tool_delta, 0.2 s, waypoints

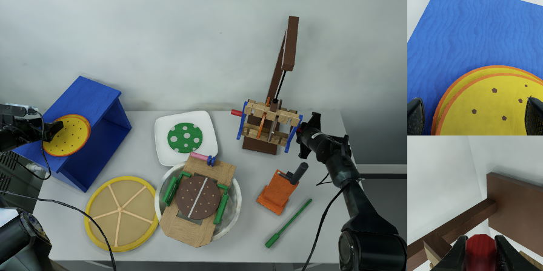R 302 756 470, -3 68 74, -22 71 -66, 17. L -476 672 448, 30 58 76, 95 -15 -27, 69. Camera 944, -2 86 51, 100 2 0

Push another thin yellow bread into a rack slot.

R500500500500500500483 L487498516500500499501
